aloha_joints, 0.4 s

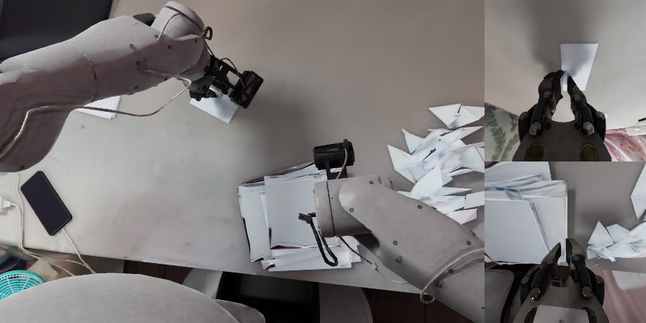R joints -61 -36 26 -119 -38 48 75, 227 -200 37, 0 0 -100, 22 -98 0, 9. L joints -3 -99 72 -44 25 -42 -1, 474 101 21, -1 0 -100, -90 43 1, 7. Camera 194 -182 856, 14 24 -96, 9 -97 -23
[-0.049, -1.735, 1.249, -0.768, 0.441, -0.740, -0.020, 0.06, -1.062, -0.622, 0.459, -2.074, -0.669, 0.836, 1.305, 0.07]

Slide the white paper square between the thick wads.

[-0.154, -1.699, 1.234, -0.953, 0.419, -0.624, -0.054, 0.03, -1.062, -0.622, 0.459, -2.074, -0.669, 0.836, 1.305, 0.00]
